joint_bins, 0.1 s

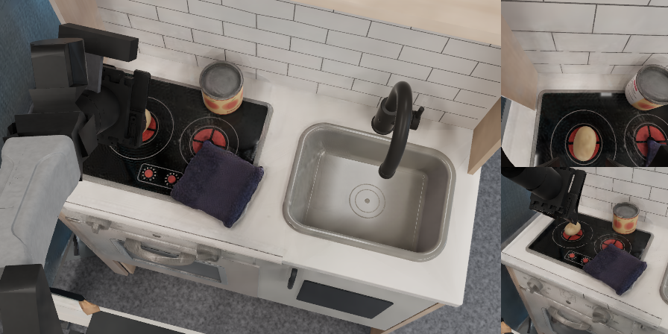R joints 18 92 58 -17 14 13, 376 88 67, 66 -5 -75, -2 -100 5, 53. Camera 61 -181 874, 34 9 -94, 25 -97 0

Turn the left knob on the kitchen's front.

131 115 119 123 129 131 155
